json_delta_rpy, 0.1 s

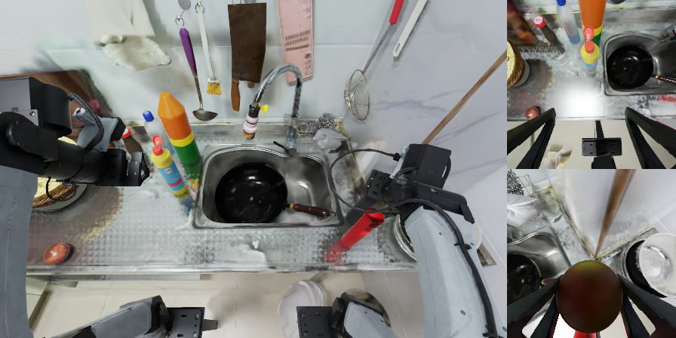R 294 -367 205, 57 -32 -76, -49 -87 0, 69. L 271 274 326, 48 2 -88, -1 -100 -2, 98. Camera 2 -18 695, 60 1 -80, 0 -100 -2

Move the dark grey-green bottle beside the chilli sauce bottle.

{"right": {"position": {"x": -0.7, "y": -0.7, "z": -12.2}, "rotation": {"roll": 1.0, "pitch": 2.3, "yaw": -0.3}, "grip": 0.47}}
